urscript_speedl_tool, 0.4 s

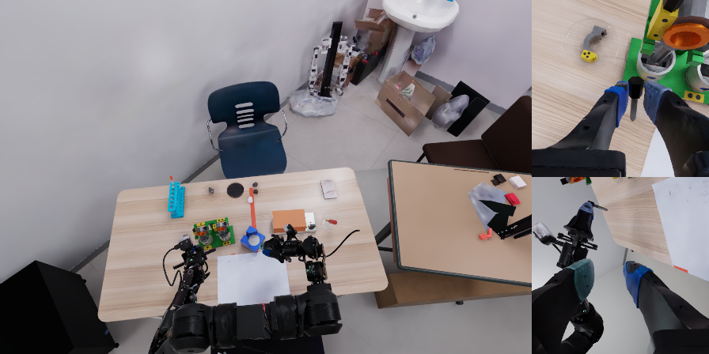R -38 1061 292, -90 43 10, 38 86 -33, 24. L -311 1118 316, -24 70 68, 91 -8 40, 12. Camera 1251, -2 87 50, 100 2 0

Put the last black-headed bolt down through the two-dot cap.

speedl(in_tool([0.000, 0.000, 0.000, 0.00, 0.00, 0.00]), a=5) # right
rq_move(190) # right
speedl(in_tool([0.078, 0.094, -0.021, -0.16, 0.66, 0.14]), a=5) # left
rq_move(255) # left
